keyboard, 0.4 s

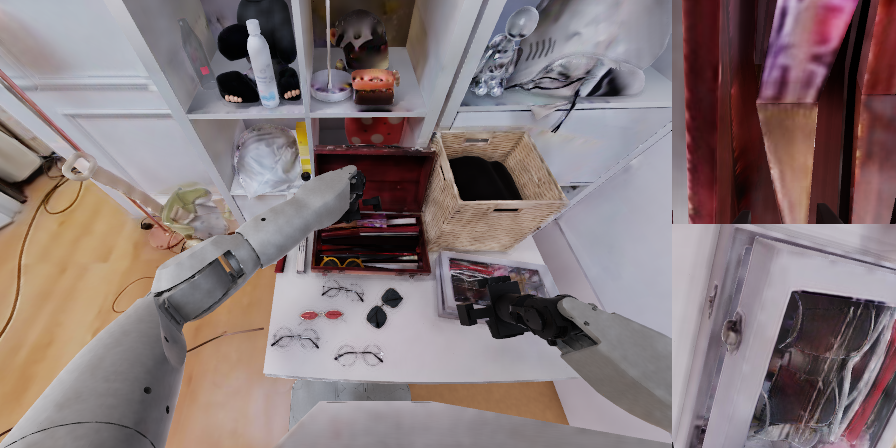R 362 627 166, 2 94 34, -14 -33 93, 80. L 37 727 480, -1 99 10, 7 10 -99, 23. Base. Head 0 58. Camera 804, 0 85 53, 100 0 0

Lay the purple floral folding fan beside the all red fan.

R> x1 L> a3 f5 w4 i1 x1
